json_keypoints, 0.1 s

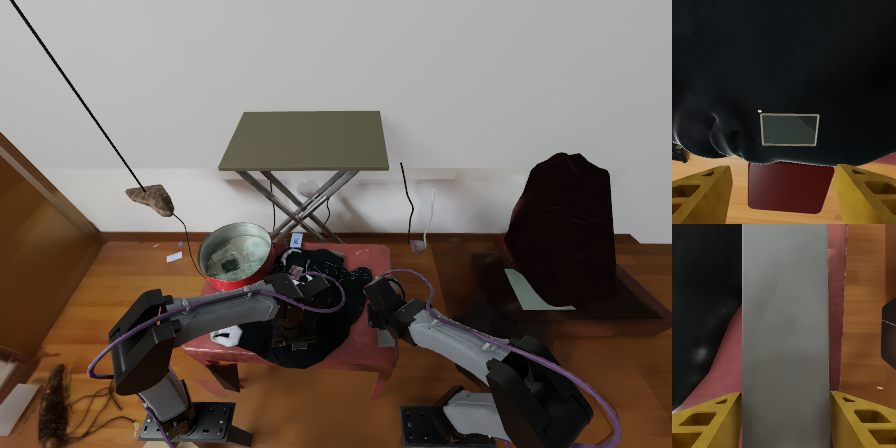R 259 -180 47, 50 3 -87, 5 -100 0, 43. L 176 58 61, -2 2 -100, 12 -99 -2, 54. Camera -91 -66 830, 66 3 -75, 2 -100 -2
{"right": {"points": [199.0, -183.3, 150.4, 257.4, -148.4, 46.6, 260.5, -211.8, 46.4]}, "left": {"points": [178.6, 55.5, 180.9, 180.7, 21.4, 60.1, 171.8, 94.7, 61.8]}}

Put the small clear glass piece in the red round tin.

{"right": {"points": [197.4, -184.4, 127.3, 253.8, -157.2, 21.9, 256.5, -207.0, 22.3]}, "left": {"points": [179.3, 55.5, 150.8, 182.2, 20.1, 30.5, 174.7, 92.6, 31.1]}}
